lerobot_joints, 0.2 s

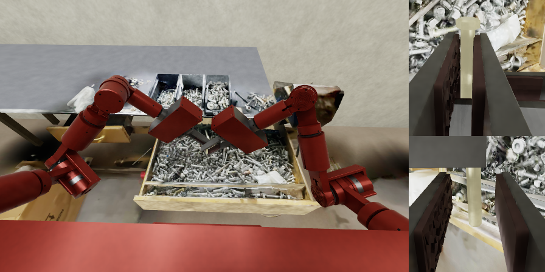R joints 146 -96 -107 -81 56 107 49, 415 2 25, 1 70 -71, -2 -71 -70, 22. L joints -131 -91 138 -104 -55 86 -70, 443 9 28, -2 -71 -71, -2 -71 71, 6. Torso joints 447. Base. Head 0 52. Camera 113 2 485, 61 2 -79, 3 -100 -1
{"right_j1.pos": 145.5, "right_j2.pos": -96.0, "right_j3.pos": -107.0, "right_j4.pos": -81.1, "right_j5.pos": 56.3, "right_j6.pos": 106.8, "right_j7.pos": 49.0, "right_grip.pos": 23, "left_j1.pos": -130.6, "left_j2.pos": -91.2, "left_j3.pos": 138.0, "left_j4.pos": -103.6, "left_j5.pos": -55.2, "left_j6.pos": 86.4, "left_j7.pos": -69.7, "left_grip.pos": 6, "t1.pos": 447.4, "forward.pos": 0.0, "left.pos": 0.0, "turn_left.pos": 0.0, "pan.pos": 0.0, "tilt.pos": 51.5}

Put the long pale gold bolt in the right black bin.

{"right_j1.pos": 145.5, "right_j2.pos": -96.0, "right_j3.pos": -107.0, "right_j4.pos": -81.1, "right_j5.pos": 56.2, "right_j6.pos": 106.9, "right_j7.pos": 49.1, "right_grip.pos": 0, "left_j1.pos": -130.6, "left_j2.pos": -91.2, "left_j3.pos": 138.0, "left_j4.pos": -103.6, "left_j5.pos": -55.2, "left_j6.pos": 86.4, "left_j7.pos": -69.7, "left_grip.pos": 0, "t1.pos": 447.4, "forward.pos": 0.0, "left.pos": 0.0, "turn_left.pos": 0.0, "pan.pos": 0.0, "tilt.pos": 51.5}
